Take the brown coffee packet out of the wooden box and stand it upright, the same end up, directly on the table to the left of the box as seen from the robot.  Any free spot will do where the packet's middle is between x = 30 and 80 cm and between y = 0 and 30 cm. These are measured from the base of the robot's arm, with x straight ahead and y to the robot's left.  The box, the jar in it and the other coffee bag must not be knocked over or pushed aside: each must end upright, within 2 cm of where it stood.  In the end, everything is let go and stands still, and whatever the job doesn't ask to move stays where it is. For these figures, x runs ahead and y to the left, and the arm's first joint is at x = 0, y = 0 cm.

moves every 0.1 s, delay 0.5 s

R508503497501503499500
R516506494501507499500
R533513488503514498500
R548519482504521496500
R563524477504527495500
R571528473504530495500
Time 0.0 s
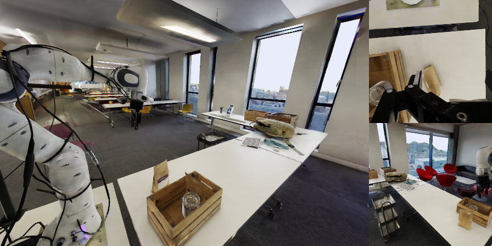C515 R428565437488598485447506584088e360503356

R574530472504532495500
R575530472504533495500
R575530472504533494500
R575530472504533494500
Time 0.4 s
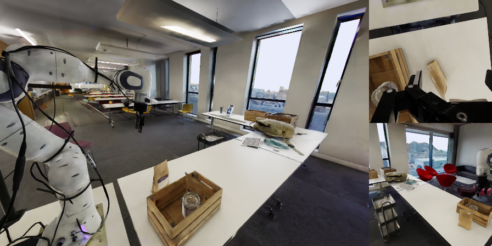C515 R439569433488599491462503592088e361503357

R574530472504533494500
R574530472504533495500
R574533474504533495500
R573535475505533495500
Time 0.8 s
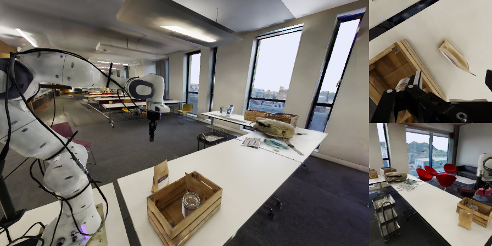C515 R461578425492600501494498600088e365501362

R571540479505533496500
R569544481506533496500
R559546488506531497500
R550547493506528497500
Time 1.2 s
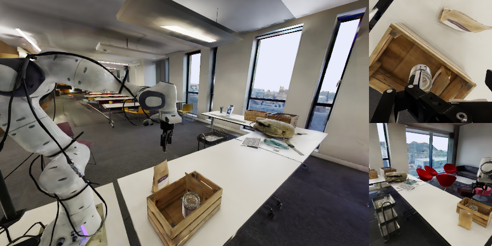C515 R484588416500600508527492596088e374499367

R535539499505522498500
R523531503504517499500
R513517503503511499500
R507506502502507499500
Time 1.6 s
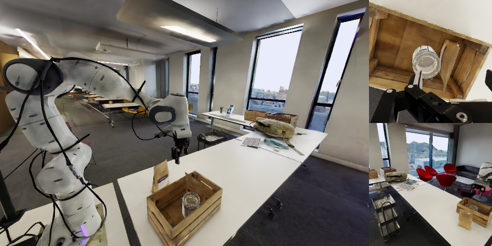C515 R503601409510599512555485582088e387498371

R504499502502504500500
R502496502502503500500
R501496502
R501496502
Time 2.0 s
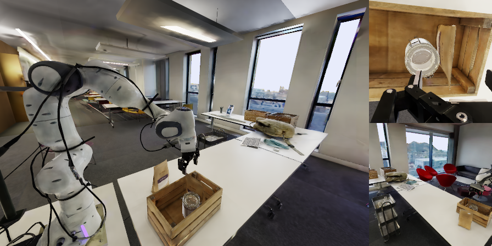C515 R512613408513598513569482570088e398498374

R501497501
R501497501
R501498500
hold
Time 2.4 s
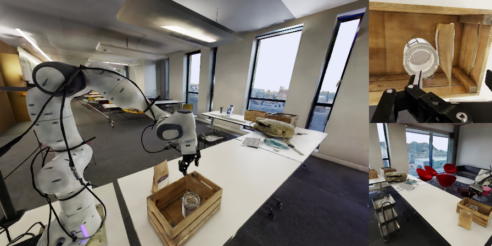C515 R512613408514598513570481569088e399499374

hold
hold
hold
R500508503500499500483
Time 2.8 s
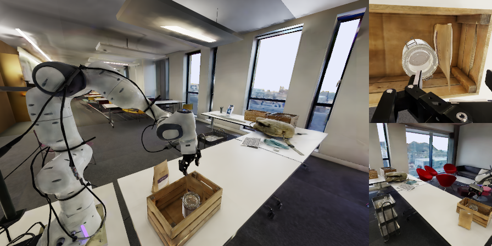C515 R513613409514598514571480567088e399499374

R501518505500499500483
R504533507500498500464
R506547509500497500474
R506550508499496500468
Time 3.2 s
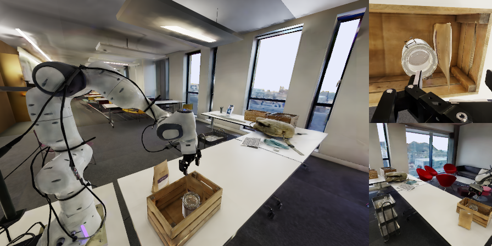C515 R513613409514598514571480567088e399499374

R506548507499496500477
R505536505499496500482
R504526504500496500491
R503515503500496500466
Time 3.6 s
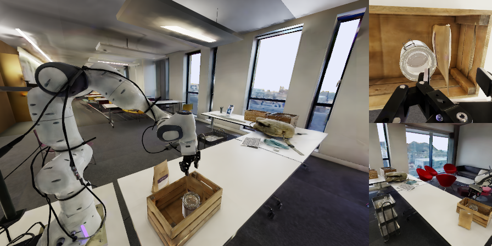C515 R513617410515598514571479567058e402500375

R503508503500496499469
R503505503500497499473
R503504503500497499482
R502504503500497500491
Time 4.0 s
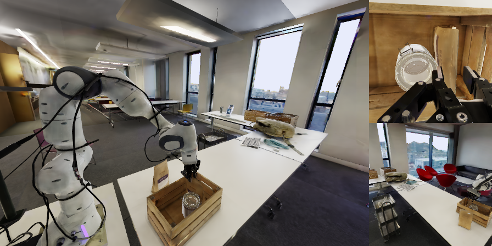C515 R514629412514598514571480568031e410501378

R502504502500497500494
R502504502500497500495
R502504502
R501504502
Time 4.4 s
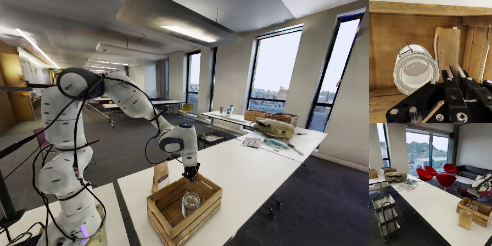C515 R515630412514598514571480568006e411502378

R500504501
R500504500
R499504500
R499504500
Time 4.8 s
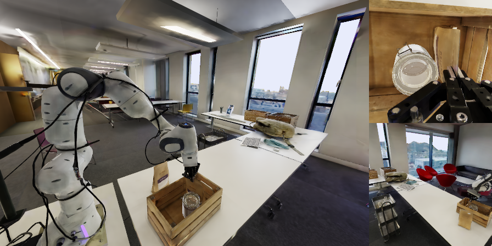C515 R515630412514598515569480570004e411502378

R499504499
R499504499
R499504499
R499504499
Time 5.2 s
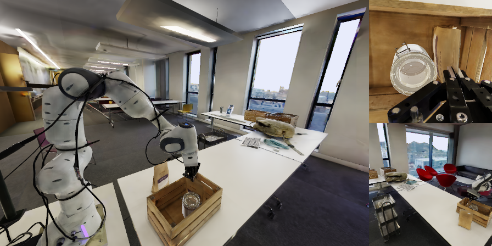C515 R515630412514598515568479570004e412502378

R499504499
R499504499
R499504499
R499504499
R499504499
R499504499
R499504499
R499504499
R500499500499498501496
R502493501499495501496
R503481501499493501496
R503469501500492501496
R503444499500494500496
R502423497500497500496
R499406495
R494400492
